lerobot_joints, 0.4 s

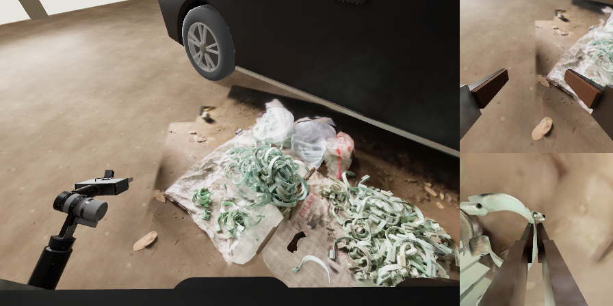R joints 87 -77 -9 -62 -2 66 13, 103 -883 22, -8 -17 -98, -100 6 7, 4. L joints -84 -86 107 -121 12 71 -18, 619 464 334, 72 0 -69, 1 -100 0, 74. Torso joints 184. Base. Camera 134 -1 1038, 67 0 -74, -1 -100 -1
{"right_j1.pos": 87.5, "right_j2.pos": -76.6, "right_j3.pos": -8.5, "right_j4.pos": -62.0, "right_j5.pos": -1.5, "right_j6.pos": 66.0, "right_j7.pos": 12.5, "right_grip.pos": 6, "left_j1.pos": -84.3, "left_j2.pos": -86.5, "left_j3.pos": 106.8, "left_j4.pos": -121.2, "left_j5.pos": 11.9, "left_j6.pos": 70.6, "left_j7.pos": -17.8, "left_grip.pos": 100, "t1.pos": 184.2, "forward.pos": 0.0, "left.pos": 0.0, "turn_left.pos": 0.0}

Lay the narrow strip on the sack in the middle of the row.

{"right_j1.pos": 87.3, "right_j2.pos": -77.7, "right_j3.pos": -9.2, "right_j4.pos": -67.0, "right_j5.pos": -1.4, "right_j6.pos": 70.1, "right_j7.pos": 13.2, "right_grip.pos": 0, "left_j1.pos": -84.3, "left_j2.pos": -86.5, "left_j3.pos": 106.8, "left_j4.pos": -121.2, "left_j5.pos": 11.9, "left_j6.pos": 70.6, "left_j7.pos": -17.8, "left_grip.pos": 100, "t1.pos": 184.2, "forward.pos": -0.1, "left.pos": 0.1, "turn_left.pos": 0.0}
